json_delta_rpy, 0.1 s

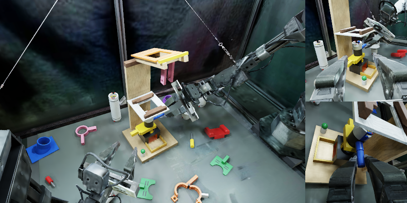R 227 -61 104, 13 89 -43, 86 11 50, 11. L 111 108 150, 67 -72 17, -73 -68 0, 45. Camera -225 189 633, 67 -32 -67, -42 -91 1

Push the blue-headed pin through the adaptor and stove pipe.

{"right": {"position": {"x": 1.5, "y": -0.7, "z": 0.0}, "rotation": {"roll": 0.1, "pitch": -0.1, "yaw": -0.3}, "grip": 0.36}}
